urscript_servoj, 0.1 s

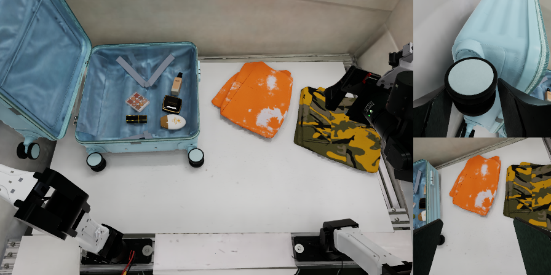R joints 7 54 86 -53 5 22, 255 -279 401, 94 3 -35, -9 -94 -32, 95. L joints 70 88 99 -8 60 -13, 274 628 465, 98 19 2, 18 -96 20, 57. Camera -180 37 955, 51 1 -86, -1 -100 -1
servoj([0.1156, 0.9360, 1.4997, -0.9213, 0.0827, 0.3798]) # right
rq_move(1) # right
servoj([1.2213, 1.5373, 1.7244, -0.1476, 1.0412, -0.2353]) # left
rq_move(102) # left

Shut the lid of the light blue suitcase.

servoj([1.2070, 1.5070, 1.7027, -0.1449, 1.0443, -0.2166]) # left
